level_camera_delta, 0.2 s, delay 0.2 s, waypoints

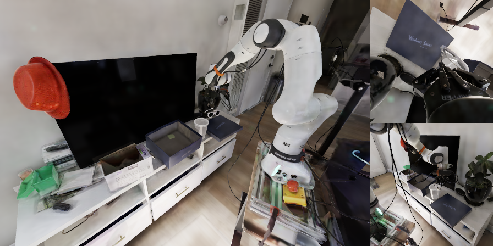R 236 525 1054, 6 100 -6, -31 -4 -95, 2. Camera 742, 1 53 85, 100 -3 0

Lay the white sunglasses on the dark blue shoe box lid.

R542527564500501500498
